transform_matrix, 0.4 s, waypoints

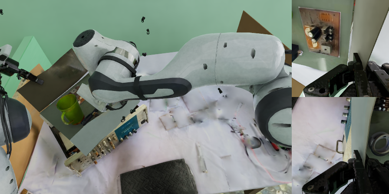R 494 123 286, 13 -10 -99, 70 71 2, 7. L 691 527 290, 10 -49 -87, 64 70 -32, 5. Camera 7 13 874, 64 1 -76, -10 -99 -10
right matrix: -0.701 0.702 0.128 0.494 0.694 0.712 -0.103 0.123 -0.163 0.017 -0.986 0.286; gripper: 0.007
left matrix: -0.764 0.638 0.102 0.691 0.519 0.700 -0.490 0.527 -0.384 -0.321 -0.866 0.290; gripper: 0.005

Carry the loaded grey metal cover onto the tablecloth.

right matrix: -0.700 0.702 0.131 0.495 0.694 0.712 -0.109 0.120 -0.170 0.015 -0.985 0.300; gripper: 0.000
left matrix: -0.762 0.638 0.110 0.691 0.516 0.701 -0.493 0.528 -0.391 -0.319 -0.863 0.305; gripper: 0.000
